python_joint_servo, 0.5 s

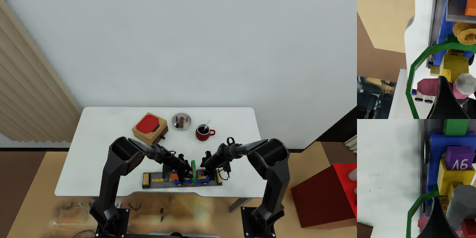R joints 28 109 -41 50 24 67, 226 -98 113, 0 35 -94, -100 -4 -2, 42. L joints -38 121 -52 -84 30 -55, 213 -28 113, -11 -60 -80, 99 2 -15, 31. Camera -110 18 1065, 57 1 -82, 0 -100 -1
right.servo_j([0.489, 1.905, -0.709, 0.870, 0.418, 1.174])
right.gripper.move(0.042)
left.servo_j([-0.657, 2.112, -0.912, -1.474, 0.527, -0.956])
left.gripper.move(0.031)

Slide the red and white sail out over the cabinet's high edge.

right.servo_j([0.441, 1.773, -0.704, 0.693, 0.556, 1.332])
right.gripper.move(0.043)
left.servo_j([-0.460, 2.019, -1.051, -0.849, 0.708, -1.112])
left.gripper.move(0.000)
